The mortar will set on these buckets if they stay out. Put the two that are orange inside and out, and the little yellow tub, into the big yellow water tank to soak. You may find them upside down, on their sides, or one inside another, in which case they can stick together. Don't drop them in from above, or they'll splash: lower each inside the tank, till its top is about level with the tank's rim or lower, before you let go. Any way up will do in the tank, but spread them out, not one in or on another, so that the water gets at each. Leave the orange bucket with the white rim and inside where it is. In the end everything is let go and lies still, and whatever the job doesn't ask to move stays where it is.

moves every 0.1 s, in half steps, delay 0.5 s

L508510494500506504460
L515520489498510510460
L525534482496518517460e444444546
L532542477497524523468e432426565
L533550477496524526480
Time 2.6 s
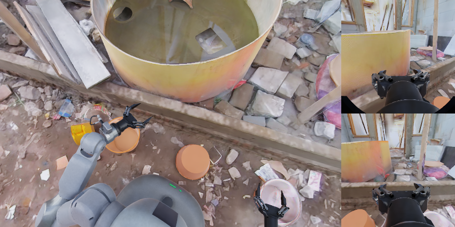C570 R611723250531531590595498468097e538722109 L470722344573529562566494425097e374726220

L534550474495524524490
L535552471494528527500e458424593
L538552472495530528500e460410609
L538556472496528530500
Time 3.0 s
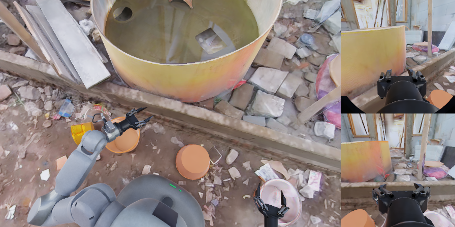C570 R611723250531531590595498468097e538722109 L474726341576536555559499419051e368720227

L536556473495528528500
L537550475496528526500e502408619
L533550477496526526500e513392623
L531552476496526526500
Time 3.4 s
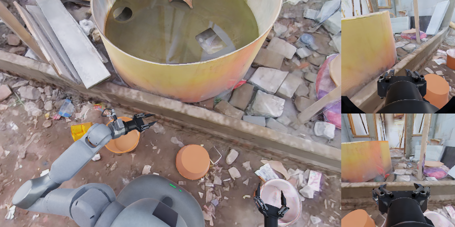C570 R611723250531531590595498468097e538722109 L482735336577551539542506409036e359707244

L532550477496524526500
L532550479497524528500
L533554475498526529500
L515540485500516520500
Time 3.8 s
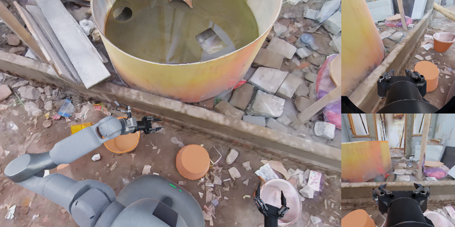C570 R611723250531531590595498468097e538722109 L490746330571567522521509403036e358689268

L519540483501512517500
L530548474501514522500
L534542472503516521500
L530544474503514521500
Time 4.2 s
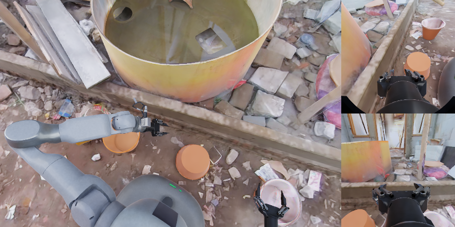C570 R611723250531531590595498468097e538722109 L498757324558581506499508400036e373659296

L534552472503514523500e628470549
L531542476504514518500e616472536
L529542476504514518500
L534548472503514523500
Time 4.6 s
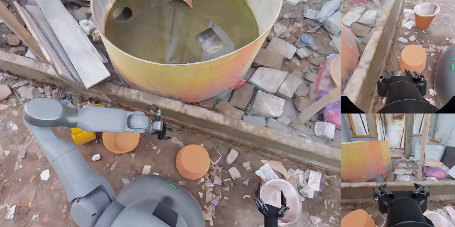C570 R611723250531531590595498468097e538722109 L502764320549587502490507401036e392646309

L533542475502512519500
L532542479502512519500e626488504
L533550475503512523500e648488494
L536548473505514522500
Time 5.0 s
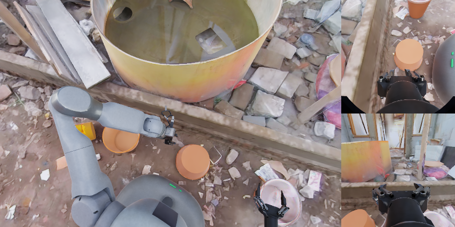C570 R611723250531531590595498468097e538722109 L508773314535594499479507402036e415641317

L528544479504512518500
L527534482502510514500e601504476
L524528485501508513500e593498472
L518522492503508512500
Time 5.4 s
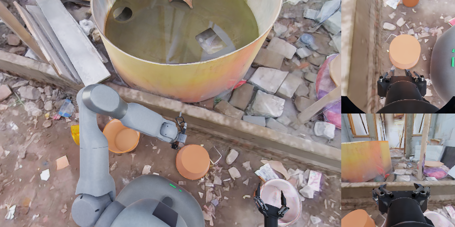C570 R611723250531531590595498468097e538722109 L515782308521598497470504405036e438640320

L512520497502504510500
L508516494501504506500
L511512495502502504500
L508510494502502504500
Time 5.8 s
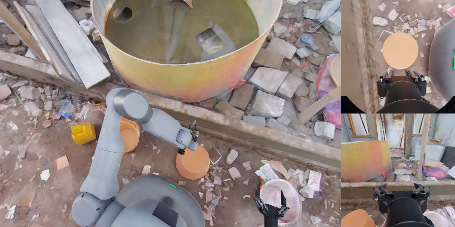C570 R611723250531531590595498468097e538722109 L520790302508600498461501408036e461642317

L509510492500504504500e531504486
L508510494500504504500e531504486
L509512496502504505500
L504510498
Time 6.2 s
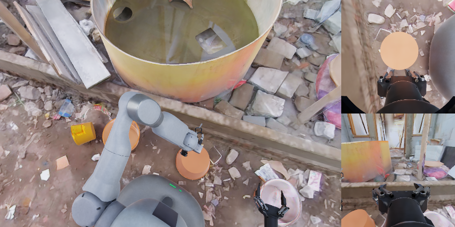C570 R611723250531531590595498468097e538722109 L523793301502600499458500409036e471643314

L501504497
hold
hold
hold
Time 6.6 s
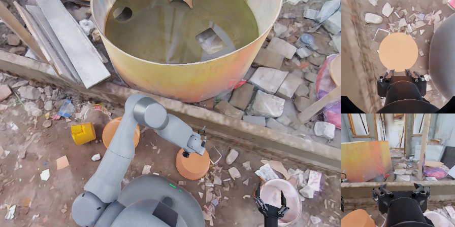C570 R611723250531531590595498468097e538722109 L524795300499600500456499410036e476644312

L500504500
L500508500
L499514498
L499516498
L500514500
L501512502
L501514502
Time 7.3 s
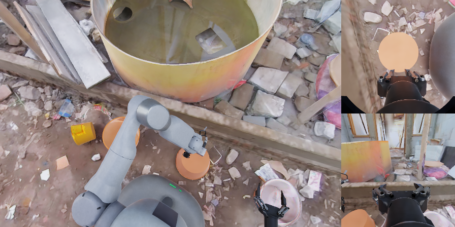C570 R611723250531531590595498468097e538722109 L525796300497600500456499410036e478645311

L500514500
L500514500
L501516502
L501516502e496518506
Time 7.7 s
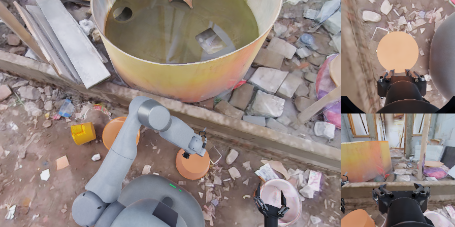C570 R611723250531531590595498468097e538722109 L525799299497600500456498410036e478647312

L500514500e494518507
L500514500
L501512502
L501514502
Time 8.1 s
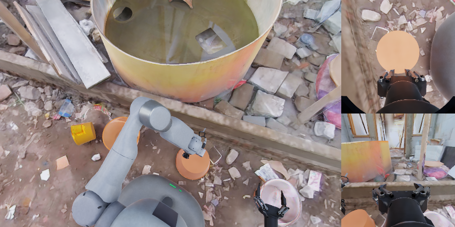C570 R611723250531531590595498468097e538722109 L524801299497600500456498410036e479649312

L503516501
L500512500
L503512501
L503514501
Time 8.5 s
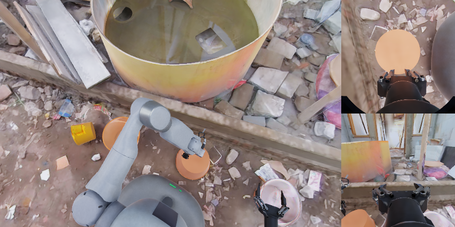C570 R611723250531531590595498468097e538722109 L524804299497600500456498410036e479652313

L500512500
L500512500
L501514502
L500514500
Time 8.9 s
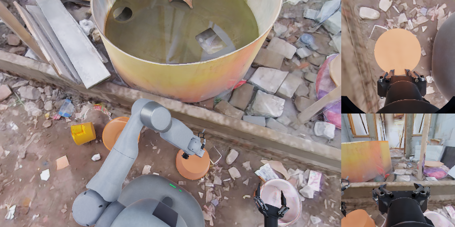C570 R611723250531531590595498468097e538722109 L524806299497600500456498410036e479654313

L501512502e493516505
L503514501e493518505
L502510499
L500500500
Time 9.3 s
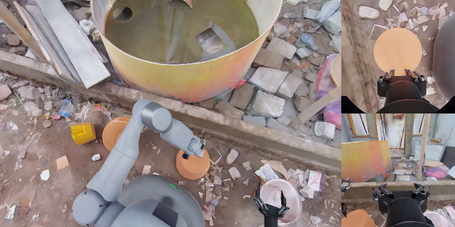C570 R611723250531531590595498468097e538722109 L524809299497600500456499410036e479656313

hold
L500500500
L500498500
L500496500
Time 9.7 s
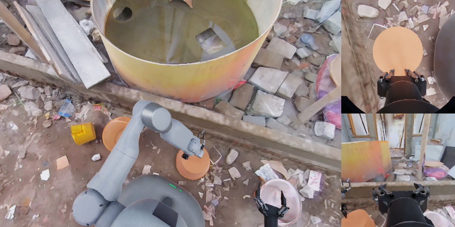C570 R611723250531531590595498468097e538722109 L524811299497600500456498410036e479658313

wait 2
L501500502
L503502503
L503504503
L505506502
L498506501
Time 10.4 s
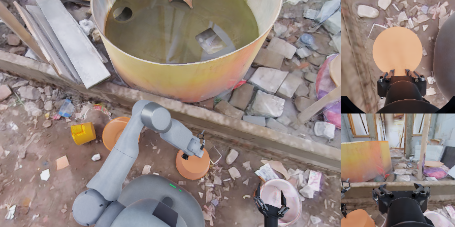C570 R611723250531531590595498468097e538722109 L524810299497600500456499410036e479658314

L493504503
L487504506
L482504510
L484504509
L485504506
L489504505
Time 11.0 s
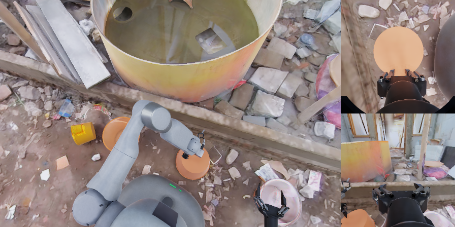C570 R611723250531531590595498468097e538722109 L524810300497600500456499410036e479658314

L489504505
L489504505
L489504505
L489504505
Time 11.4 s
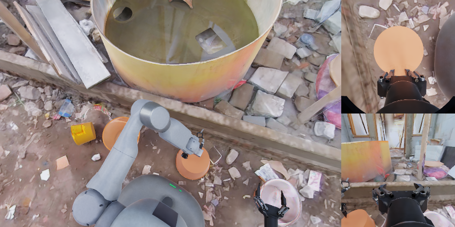C570 R611723250531531590595498468097e538722109 L524810300498600499455499410036e477658314

L489504505
L487506506
L485508506
L475506513498500501500
L464504518
L450502526500498500500
L447500523499500498500
L445500524499500498500
L462496519498500496500
L462500519497500497500
L459504520496500495500
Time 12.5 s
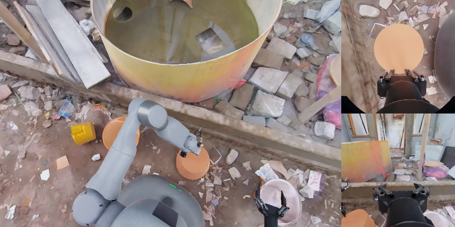C570 R611723250531531590595498468097e538722109 L521810302500600498455498411036e474657316

L458508523
L457510521498498496500
L462512517498500495500e460508513
L460516519
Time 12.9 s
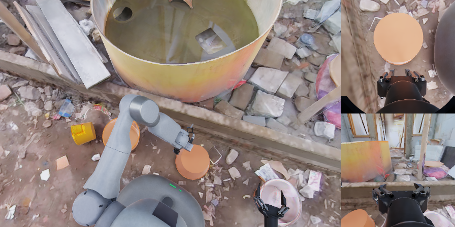C570 R611723250531531590595498468097e538722109 L511810307502600497455498411036e467655318

L462522517497498497500
L462524517496500495500
L459526520
L462528519497498497500
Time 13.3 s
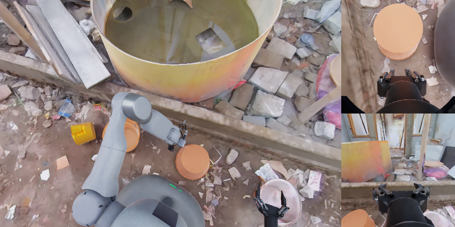C570 R611723250531531590595498468097e538722109 L504812312505600496455498411036e460655321

L464528518e468524507
L459528522499500498500
L462516519
L460508519
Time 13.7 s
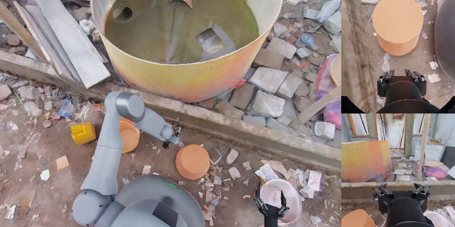C570 R611723250531531590595498468097e538722109 L496816315508599494455498411036e453657323

L459502522
L459496527
L457492527
L458490525e461490502
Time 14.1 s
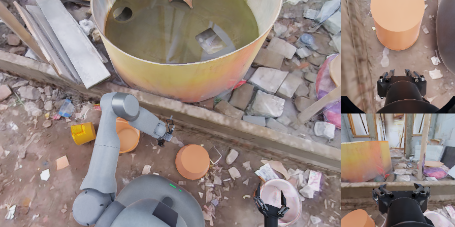C570 R611723250531531590595498468097e538722109 L489821319510599492455498411036e448661324

L467468519e458474499
L478448514
L489422509
L488406503
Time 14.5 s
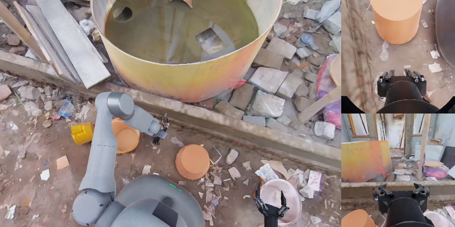C570 R611723250531531590595498468097e538722109 L481821323510599492455498411036e442660324

L494402501
L493408499
L492430497e453452477
L495446498e457466482
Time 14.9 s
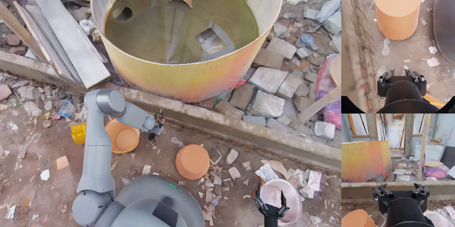C570 R611723250531531590595498468097e538722109 L475813327510599492455498411036e435653323

L498472496
L502490499
L497502497
hold
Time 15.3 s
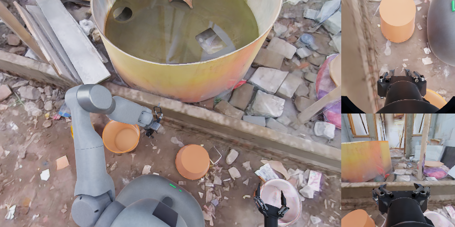C570 R611723250531531590595498468097e538722109 L473794328510599493455498411036e428639319

hold
L517506488
L534512478
L554516468502500504500
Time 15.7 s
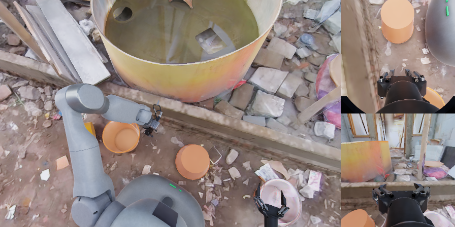C570 R611723250531531590595498468097e538722109 L473789328511599492455498411036e423635317

L561518465502500505500
L561516465
L557518466502502504500
L558518468502502505500
L567518464503502503500e561526506
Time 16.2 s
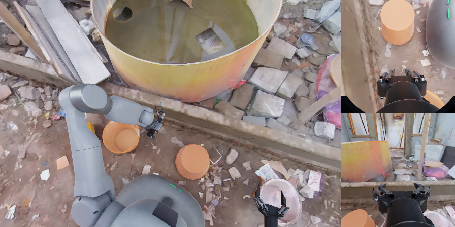C570 R611723250531531590595498468097e538722109 L477790326510599493456498410036e427636318

L545512478
L543514474502502504500
L552518475502500505500
L564518467502502504500
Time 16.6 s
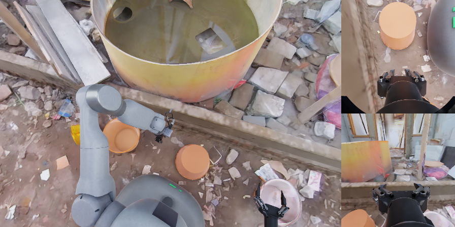C570 R611723250531531590595498468097e538722109 L489794319506600494456497410036e438640320

L561518471503500503500e585512485
L565518469503500503500e589510479
L560518472504502505500
L556520473
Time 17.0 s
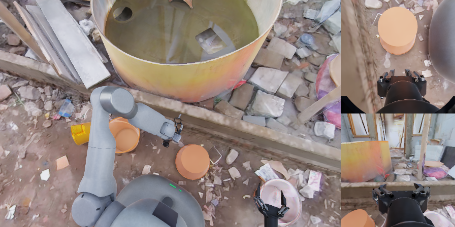C570 R611723250531531590595498468097e538722109 L499797313503600496456498410036e448644321

L560520472502502504500
L543514479
L535516485
L526522489503498501500
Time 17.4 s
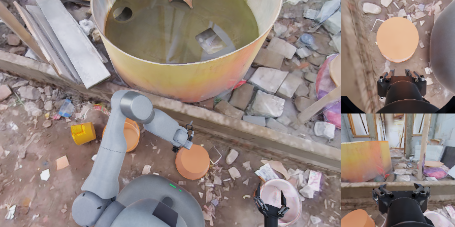C570 R611723250531531590595498468097e538722109 L511800306500600498456498410036e464647318

L519518489e527514488
L511516495e518510492
L503518503
L501520502
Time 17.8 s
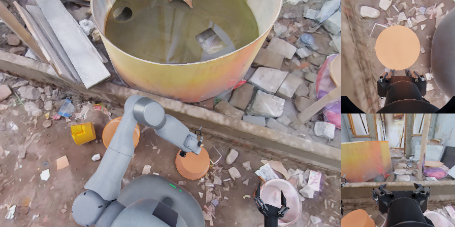C570 R611723250531531590595498468097e538722109 L521804301498600499455498411036e474652315

L502516499
L500510500
L496508500
L493508499
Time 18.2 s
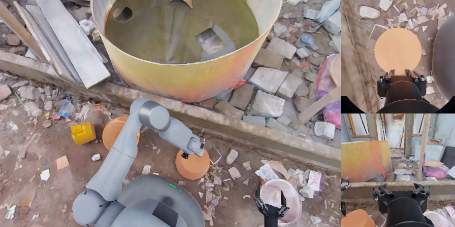C570 R611723250531531590595498468097e538722109 L523807300497600499456498410036e477655314

L489510496
L489508496
L489508496
L487510495
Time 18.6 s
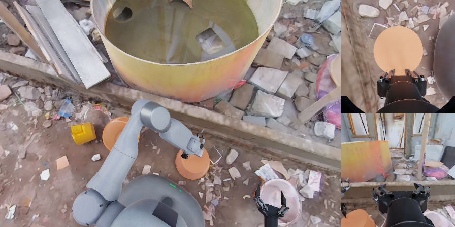C570 R611723250531531590595498468097e538722109 L523810300497600500456499410036e478657314

L487510495
L488510497
L488510497
L488510497
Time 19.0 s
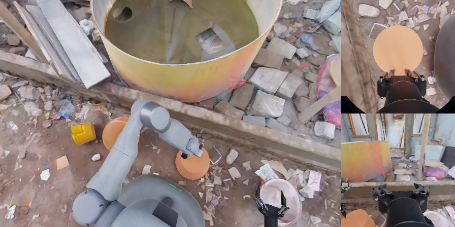C570 R611723250531531590595498468097e538722109 L523810300498600500456499410036e478658314

L488510497
L487510495
L487510495
L488510497
L485510496
L483512496
L479512496
L473514499
L470514500
L466514502498500501500
L458512508494500496500
L448510512493498494500
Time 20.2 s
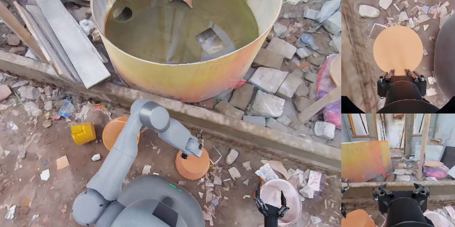C570 R611723250531531590595498468097e538722109 L523810300499600500456499410036e477658314

L438508518492496491500
L433508521492496486500
L426508526491494489500
L424510527491496489500
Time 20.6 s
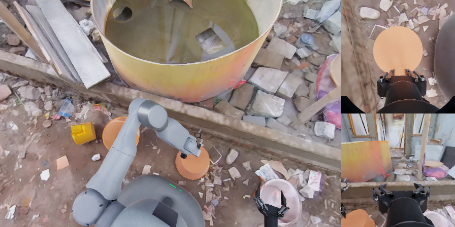C570 R611723250531531590595498468097e538722109 L523811300503600498456500410035e474658316

L424514527494498492500e418510518
L428516525496498495500e427512512
L435518522495498498500
L439522520495498498500
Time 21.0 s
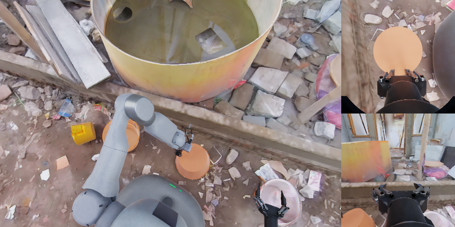C570 R611723250531531590595498468097e538722109 L517809302516598491457499410035e461656321

L440524522
L440526522498498501500
L445528520
L445530520
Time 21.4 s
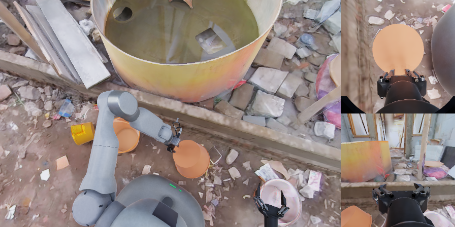C570 R611723250531531590595498468097e538722109 L508809307525596486457498410035e446656324

L453532516
L462532512499500498500
L472530510
L500500500500500500500
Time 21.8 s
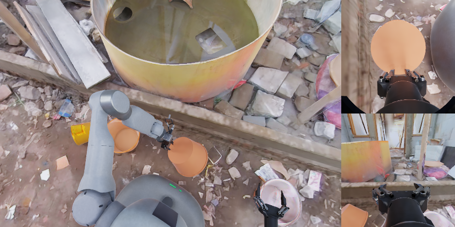C570 R611723250531531590595498468097e538722109 L499811312528595484458497409035e439658324

L500500500
L510494498
L502502499
hold
